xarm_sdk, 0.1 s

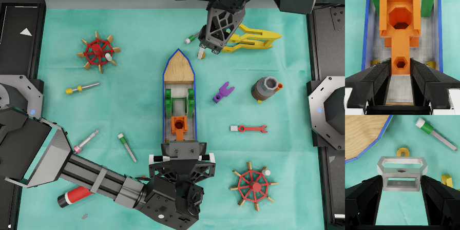R 176 -81 140, 7 23 -97, 94 -33 -1, 39. L -90 -12 53, 71 4 -71, 3 -100 -2, 18. Camera -133 2 687, 19 1 -98, 1 -100 -1
right.set_servo_cartesian([176.0, -81.4, 140.2, -179.6, -14.2, 70.6])
right.set_gripper_position(520)
left.set_servo_cartesian([-90.3, -12.4, 53.4, -178.3, -45.0, 0.6])
left.set_gripper_position(235)

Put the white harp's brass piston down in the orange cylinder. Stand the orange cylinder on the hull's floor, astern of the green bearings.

right.set_gripper_position(305)
left.set_servo_cartesian([-94.2, -14.1, 54.0, -180.1, -44.9, 1.3])
left.set_gripper_position(40)
